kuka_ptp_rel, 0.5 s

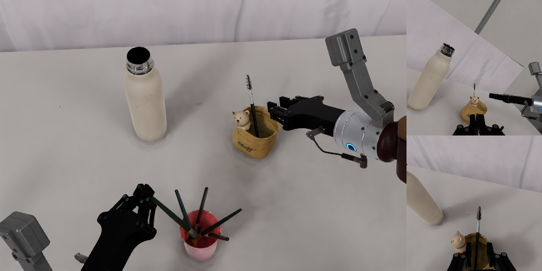R joints 47 36 -49 -79 64 32 3, 626 -111 131, 68 53 -50, 49 -84 -23, 22. L joints 12 41 19 -119 -64 -4 3, 462 114 183, 88 -48 -2, -40 -76 51, 5. Camera 168 60 782, 53 -5 -85, -9 -100 0

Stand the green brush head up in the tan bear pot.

R: PTP_REL {A1 -15.63, A2 0.55, A3 17.27, A4 -19.63, A5 16.98, A6 -1.57, A7 -19.18}
R: GRIP(22.0)
L: PTP_REL {A1 -2.36, A2 5.75, A3 -11.59, A4 -6.18, A5 -13.08, A6 9.10, A7 3.79}
L: GRIP(0.0)
